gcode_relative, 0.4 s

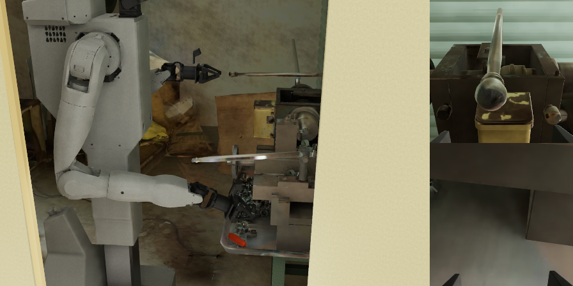R 535 -125 92, 91 13 -40, 14 -99 0, 53. L 376 307 516, 100 -3 -1, -3 -100 1, 62. Camera 565 -1820 986, -9 94 -34, 100 9 0

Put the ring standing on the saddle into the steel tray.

T1 G91 G1 X-51.9 Y0.7 Z56.7 A0.1 B-0.2 C0.0 S53.8
T2 G91 G1 X0.0 Y0.0 Z0.0 A0.0 B0.0 C0.0 S63.0
